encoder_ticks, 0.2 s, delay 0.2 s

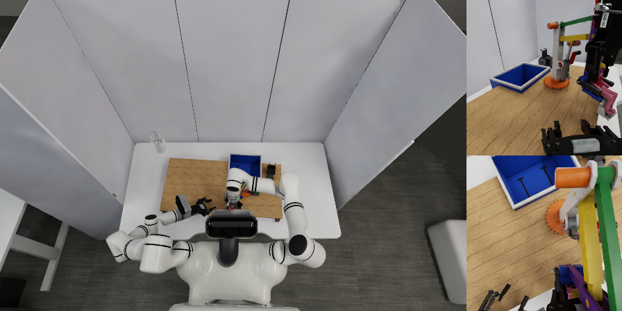R joints 77 105 -136 -78 69 88 110, 286 -17 185, 3 -1 -100, -48 -88 0, 32. L joints -9 -90 138 66 -156 -36 -228, 310 100 129, 42 -79 -45, -88 -47 0, 41. Camera -162 13 1510, 48 -2 -87, -1 -100 2
2920,3238,501,1165,2831,3046,3298,32,1942,1020,3615,2799,273,1636,-545,41

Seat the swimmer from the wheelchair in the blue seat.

2916,3242,497,1171,2828,3041,3295,0,1942,1020,3615,2799,273,1636,-545,41
